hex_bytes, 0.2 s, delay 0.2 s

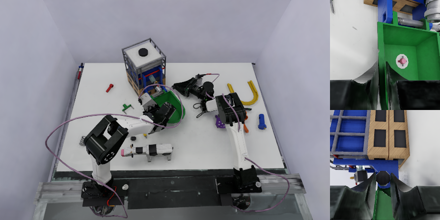R 88 921 723, -82 0 58, 1 100 2, 22. L -30 908 543, -25 52 82, 79 -39 48, 10. Camera 981, 2 86 52, 100 -2 0

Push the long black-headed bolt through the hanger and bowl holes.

7F0803806834808817FFF7E48177E67F67E77F8FFF
